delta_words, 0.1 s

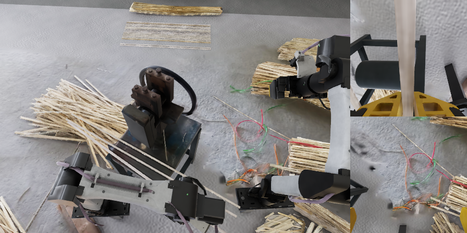R 374 547 427, -1 87 49, 100 -1 4, 94. L 21 726 112, 2 98 19, -55 17 -82, 9. Camera 1144, 0 86 52, 100 0 0

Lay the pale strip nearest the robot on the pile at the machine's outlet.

R right 0 L left 3 up 9 near 5 ccw 2 close 4
